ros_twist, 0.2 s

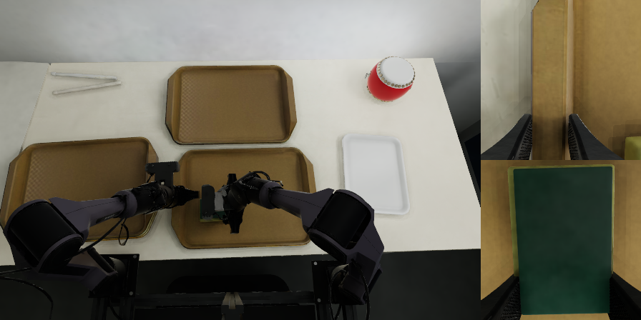R 185 10 38, 0 24 -97, 100 9 2, 57. L 220 163 38, 30 -7 -95, 7 -99 10, 27. Camera -12 -13 942, 36 -1 -93, 3 -100 2

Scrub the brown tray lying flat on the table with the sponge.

right_twist: {linear: {x: 0.128, y: -0.059, z: 0.004}, angular: {x: 0.00, y: 0.00, z: 0.00}}
right_gripper: {position: 0.015}
left_twist: {linear: {x: 0.003, y: 0.003, z: 0.000}, angular: {x: 0.00, y: 0.00, z: 0.00}}
left_gripper: {position: 0.000}
